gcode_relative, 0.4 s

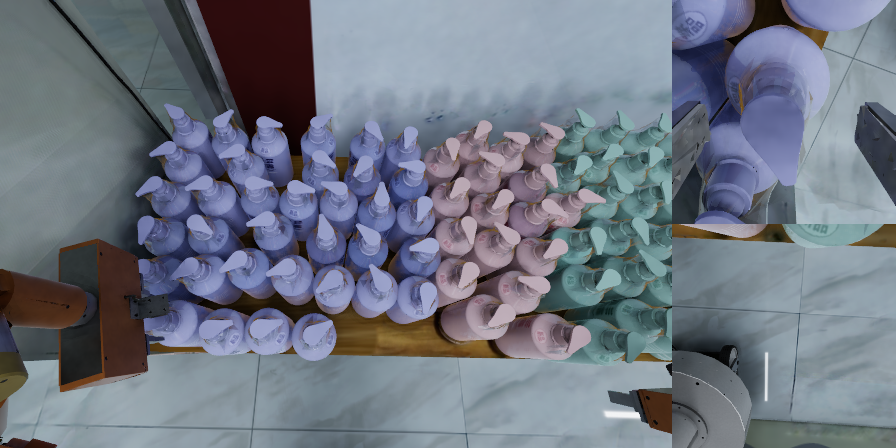R 358 -448 230, 2 4 -100, -1 -100 -4, 84. L 493 292 244, 0 0 -100, -96 -26 0, 52. Camera 445 24 750, 36 -3 -93, -4 -100 2

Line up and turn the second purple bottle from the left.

T2 G91 G1 X1.4 Y5.5 Z-7.1 A0.0 B-0.1 C0.4 S51.7
